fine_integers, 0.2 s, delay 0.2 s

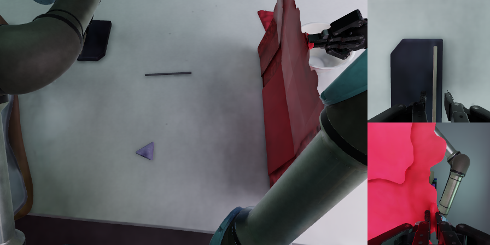R 515 -243 345, -8 98 -17, -3 17 98, 9. L 779 432 60, 0 0 -100, -4 100 0, 30. Camera 0 -6 867, 48 5 -88, 9 -100 0
51459,-24330,34456,1147,-23686,-19874,901,77905,43168,5999,-627,31402,-40,2991

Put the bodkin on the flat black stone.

51465,-24342,34454,1151,-23689,-19874,0,77987,43169,6828,-626,31394,-39,7434
